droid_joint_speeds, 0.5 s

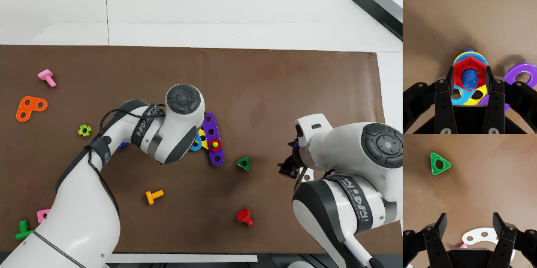R joints 8 -4 6 -129 0 125 -44, 489 -273 132, 0 0 -100, 87 -50 0, 74. L joints -36 32 -1 -90 -1 123 -80, 586 37 37, -1 -1 -100, 73 -68 0, 44. Camera 459 14 760, 15 -2 -99, 0 -100 2

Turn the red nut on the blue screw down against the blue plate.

[0.00, 0.00, 0.00, 0.00, 0.00, 0.00, 0.00, 0.16, 0.15, 0.01, -0.18, 0.01, 0.11, -0.02, 1.00, 0.95]
